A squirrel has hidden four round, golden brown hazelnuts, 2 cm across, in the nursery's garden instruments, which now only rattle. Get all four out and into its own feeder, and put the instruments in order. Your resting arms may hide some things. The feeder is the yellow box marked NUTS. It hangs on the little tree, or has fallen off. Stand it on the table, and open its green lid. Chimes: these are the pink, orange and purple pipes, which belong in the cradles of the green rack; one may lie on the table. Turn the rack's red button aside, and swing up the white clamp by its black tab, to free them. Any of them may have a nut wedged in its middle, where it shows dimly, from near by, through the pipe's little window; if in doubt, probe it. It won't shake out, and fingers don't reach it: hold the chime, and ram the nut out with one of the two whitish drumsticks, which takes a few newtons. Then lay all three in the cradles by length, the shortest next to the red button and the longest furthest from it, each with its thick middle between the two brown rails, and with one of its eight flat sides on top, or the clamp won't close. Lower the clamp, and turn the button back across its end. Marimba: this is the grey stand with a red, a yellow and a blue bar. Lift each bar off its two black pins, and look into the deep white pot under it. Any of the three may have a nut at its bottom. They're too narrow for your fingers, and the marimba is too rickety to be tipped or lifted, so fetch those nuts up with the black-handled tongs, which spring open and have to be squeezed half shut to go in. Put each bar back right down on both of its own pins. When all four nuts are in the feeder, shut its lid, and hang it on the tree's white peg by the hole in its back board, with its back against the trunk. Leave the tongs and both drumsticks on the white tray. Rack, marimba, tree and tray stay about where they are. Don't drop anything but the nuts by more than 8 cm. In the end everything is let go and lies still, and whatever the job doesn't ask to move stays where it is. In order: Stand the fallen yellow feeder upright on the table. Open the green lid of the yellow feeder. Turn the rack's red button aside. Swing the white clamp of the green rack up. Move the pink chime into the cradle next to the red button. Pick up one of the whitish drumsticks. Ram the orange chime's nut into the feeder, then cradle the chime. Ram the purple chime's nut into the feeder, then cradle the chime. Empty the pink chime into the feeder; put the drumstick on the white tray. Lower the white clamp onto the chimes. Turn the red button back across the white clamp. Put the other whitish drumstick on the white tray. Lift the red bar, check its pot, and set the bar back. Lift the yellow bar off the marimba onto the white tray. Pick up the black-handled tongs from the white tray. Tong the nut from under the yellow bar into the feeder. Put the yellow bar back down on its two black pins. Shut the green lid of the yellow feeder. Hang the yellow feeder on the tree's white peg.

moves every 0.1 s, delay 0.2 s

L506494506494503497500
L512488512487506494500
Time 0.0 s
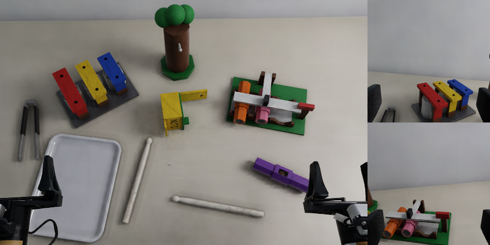C566 R574658299498506600600510502095 L421653301496498600600496504096

L515483516484508492500
L517482518484508490500
L514489515487506492500
L512494512490505494500
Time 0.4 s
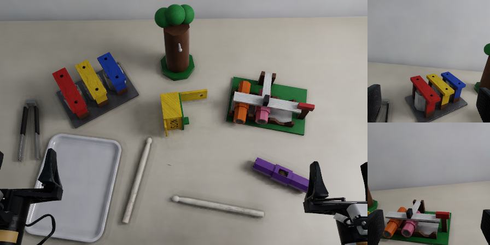C566 R574658299498506600600510502095 L425649305503514599599490498096

L510495510492503495500
L509494511492503495500
L515491519488504494500
L522490527483505493500
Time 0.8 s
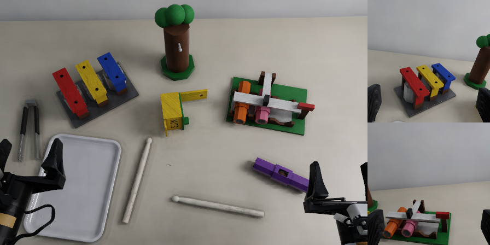C566 R574658299498506600600510502095 L428648308507523597599486496096

L527492532480505493493
L530495534479504493493
L522499525485503496500
L523502524486502497500
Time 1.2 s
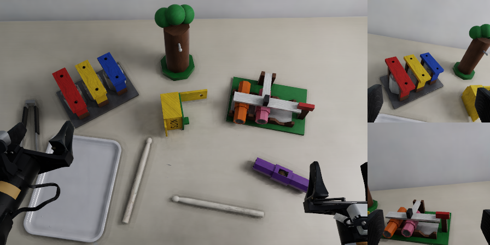C566 R574658299498506600600510502095 L436645319515544589597477495089

L526505526485502498500
L526505526485502497500
L527507526486501499500
L530511526486501500500
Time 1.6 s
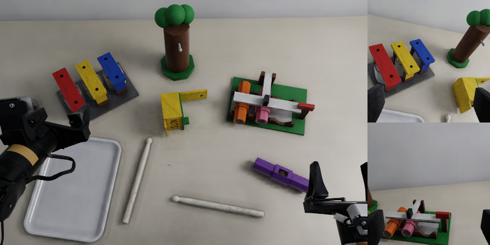C566 R574658299498506600600510502095 L443647326517556581597475497089

L533513526485500500500
L533516525485500501500
L533518523486500502500
L534519522486500502500
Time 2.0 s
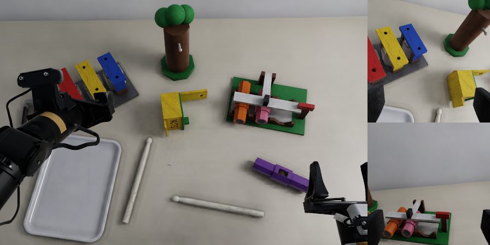C566 R574658299498506600600510502095 L454653335517571568597476501089

L523514515491499501500
L523515512492499502500
L527519513491499503500
L532523515489499504500
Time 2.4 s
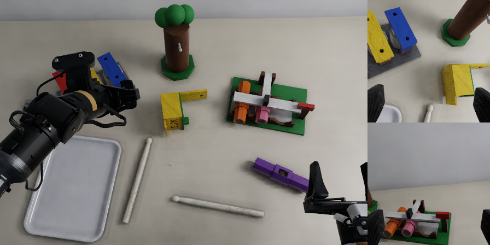C566 R574658299498506600600510502095 L461659340515579560597478504089

L523517511492499503500
L522518508493499503500
L525521508492498504500
L531527509491498505500
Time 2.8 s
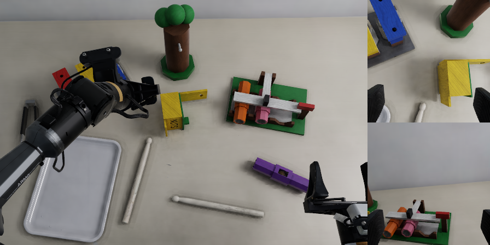C566 R574658299498506600600510502095 L470666344511585551598483508089

L523520506493499503500
L521522504494499504500
L523524504494498505500
L527527504493498505500
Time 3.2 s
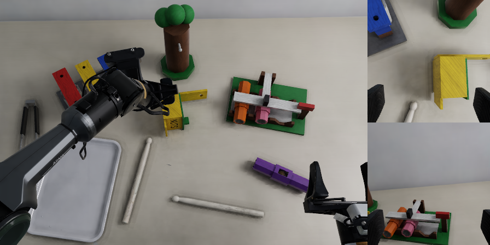C566 R574658299498506600600510502095 L478675347506590543599488510089

L521522502494498504500
L517519500495498504489
L514516500497498504489
L514515499497499503494
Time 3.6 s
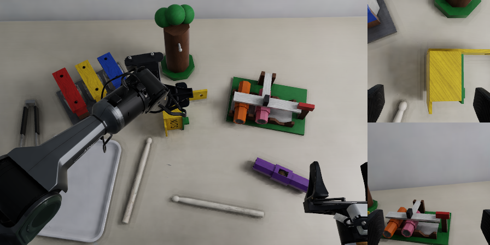C566 R574658299498506600600510502095 L484682347501593538599494513084

L512513499498499503500
L510511499498499503500
L509508499498499502500
L508507500
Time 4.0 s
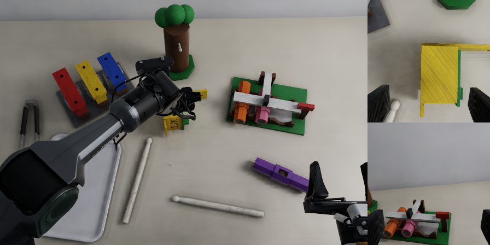C566 R574658299498506600600510502095 L487687347498594535599497514079

L507506500499500502500
L507506499499500502500
L507507498498499502500
L505504499
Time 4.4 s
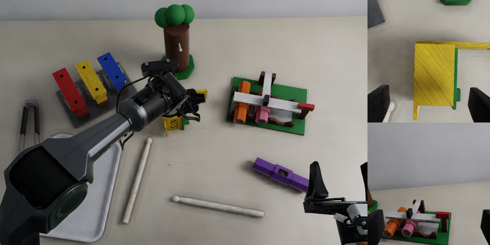C566 R574658299498506600600510502095 L490690347497594534599499514079

L504502499
L503500499
L503499499
L503499499
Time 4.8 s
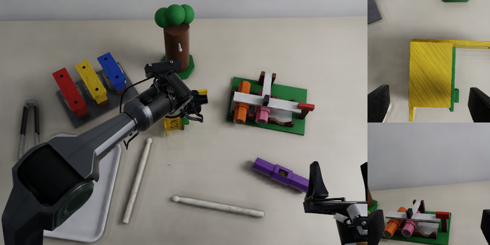C566 R574658299498506600600510502095 L490691347495594533599500515079

L502499499
L502500499
hold
hold
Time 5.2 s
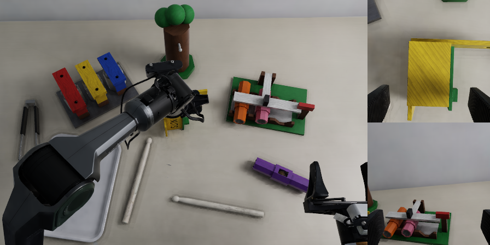C566 R574658299498506600600510502095 L491691347495594533599500515079

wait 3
L499508504
L498516507
L498516508
L498515509
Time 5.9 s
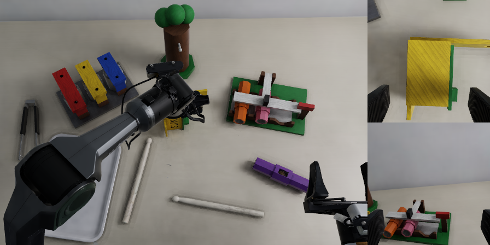C566 R574658299498506600600510502095 L491693347494595532599501515079

L498514508
L497513509
L497513508
L497510506
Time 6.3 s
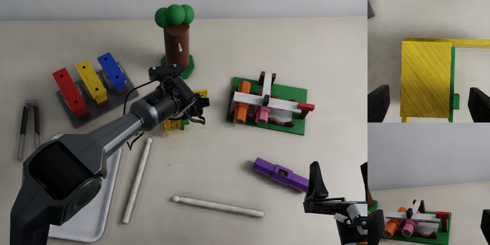C566 R574658299498506600600510502095 L491697349494595532599501514079

L497509505
L497509505
L496510506
L496511506
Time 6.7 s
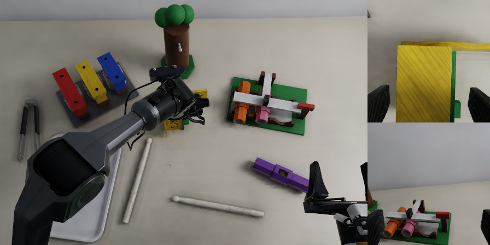C566 R574658299498506600600510502095 L491700350494595532599501514079

L496508505
L496505503
L496503503
L497503503
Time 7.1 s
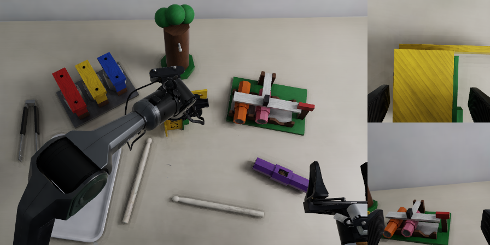C566 R574658299498506600600510502095 L491701350494595532599501514079

L497502503
L497502503
L497502502
L498502501
hold
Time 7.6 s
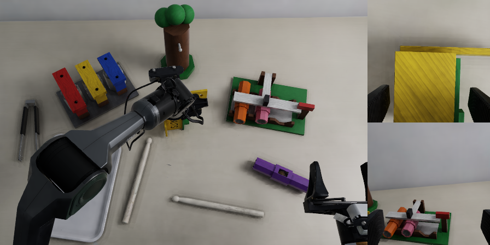C566 R574658299498506600600510502095 L490702351495595532599501515079

hold
hold
hold
L500500500501500500460
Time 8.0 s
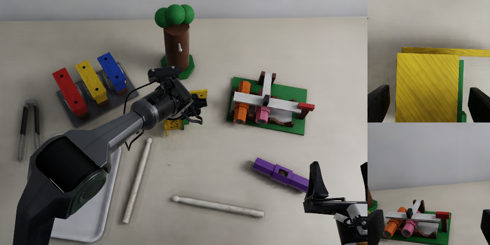C566 R574658299498506600600510502095 L490702351495594532599501515079

L500500500501500500460
L500485500501500500474
L500470499500500500487
L501466495500506500487
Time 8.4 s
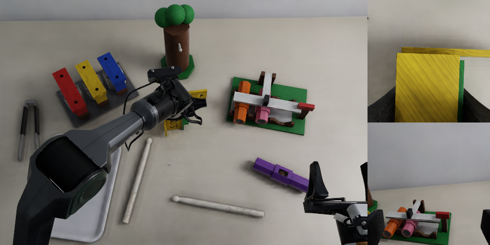C566 R574658299498506600600510502095 L490702351495594533599501515052

L503465492501512500487
L505476490501519499490
L505487487501522500490
L506494486500524499490
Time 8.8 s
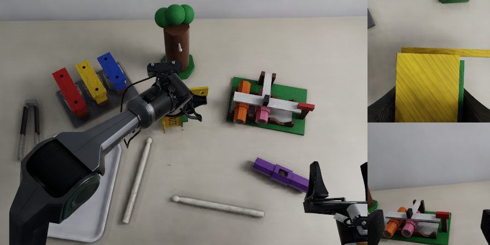C566 R574658299498506600600510502095 L490694349497594533600502502052

L507495487501524499490
L508493488502524498490
L508493489502524498490
L508493489502524498490
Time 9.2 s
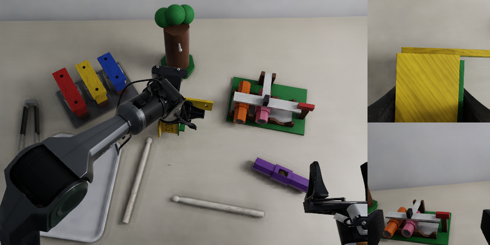C566 R574658299498506600600510502095 L491695344504595531598503479052

L508493489502524498490
L508493488502524498490
L508493489502524498490
L508492489501524498490
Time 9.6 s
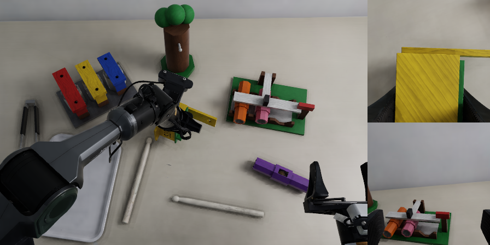C566 R574658299498506600600510502095 L492696340512595528589503454052

L508492489501524498490
L508493488502524497490
L507493488502524497490
L507493488502524497490
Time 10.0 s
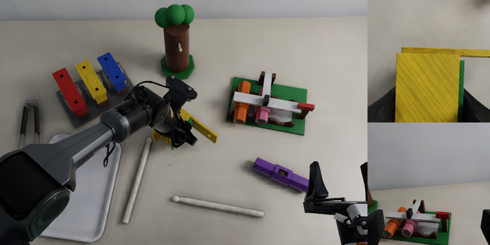C566 R574658299498506600600510502095 L493696335519595523573501432052

L507493488502524498490
L507493488502524498490
L507493487501523498490
L506494485500523498490
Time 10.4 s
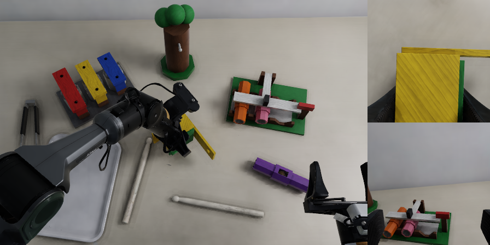C566 R574658299498506600600510502095 L494696331526595517552501415052

L506494484500524499490
L505500485500522499490
L505504487500519499490
L504505490499513499490
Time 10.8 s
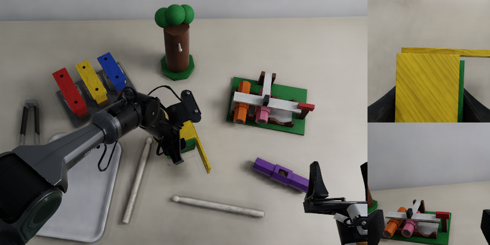C566 R574658299498506600600510502095 L496696327530595510526502403052

L503507493498507499490
L503508495498503499490
L502508496
L503508497
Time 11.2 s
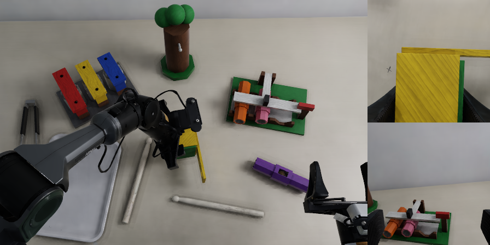C566 R574658299498506600600510502095 L496699325531595506517501402052

L504507499
L504507500
L504504500
L504502500
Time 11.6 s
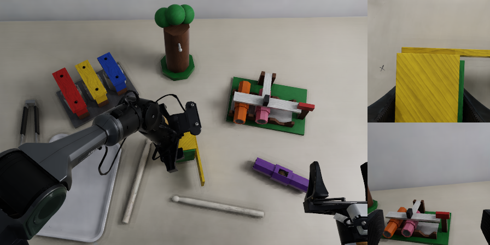C566 R574658299498506600600510502095 L495701325531595506517500402052

L504499499
L504499499
L504499499
L504498499
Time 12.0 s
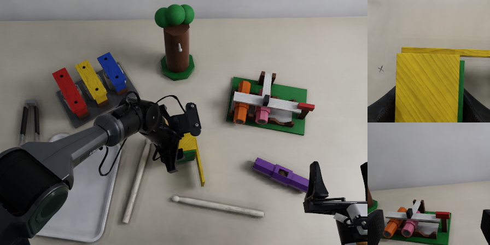C566 R574658299498506600600510502095 L496702325531595506517500402052

L503498500
L502499500
hold
hold
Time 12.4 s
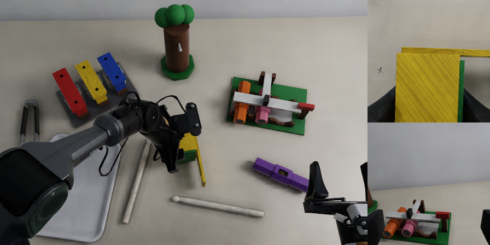C566 R574658299498506600600510502095 L496702325532595506518500402052

hold
L500499501500500500523
L500499501500500500523
L495484499500500500516
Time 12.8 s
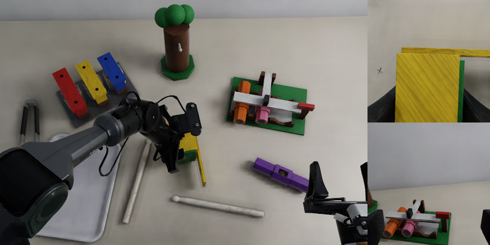C566 R574658299498506600600510502095 L496702325532595506518500402065

L489469498
L487461495501503501500
L486460494502505503500
L492475491503510507500
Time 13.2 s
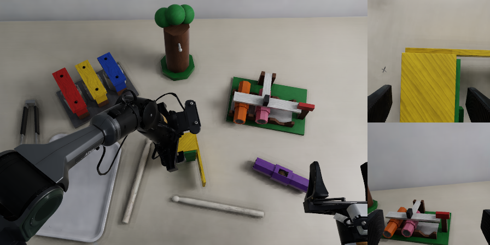C566 R574658299498506600600510502095 L495695325533594507517501401074

L497489489505514509500
L501498489506518511493
L505501488507520512493
L505500490507520512500
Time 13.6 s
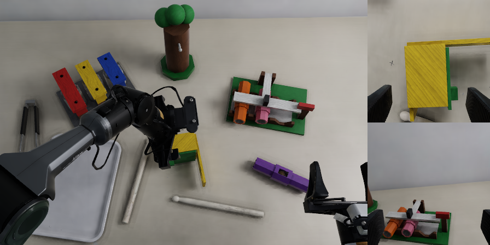C566 R574658299498506600600510502095 L494690323528596508505507400071

L504502490507519512500
L503504491506518512493
L503505491506518512493
L503505492507519512500
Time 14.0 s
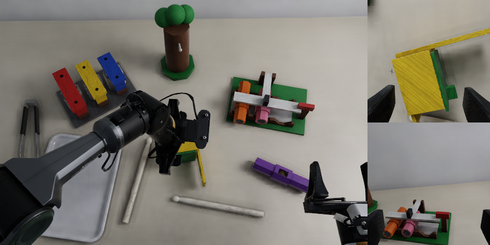C566 R574658299498506600600510502095 L497689320519598512480516403063

L504505492507520513500
L504505492507519513500
L503505493507518513500
L503504493507517512492
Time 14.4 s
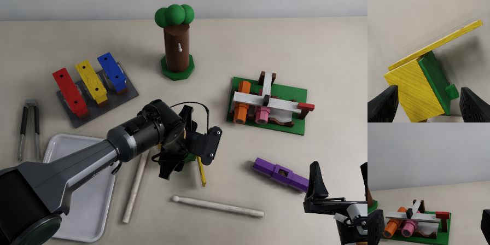C566 R574658299498506600600510502095 L499690318511598517459520411061

L503504494507517512492
L503504494507517512500
L503504494507517513500
L504504494507517513493
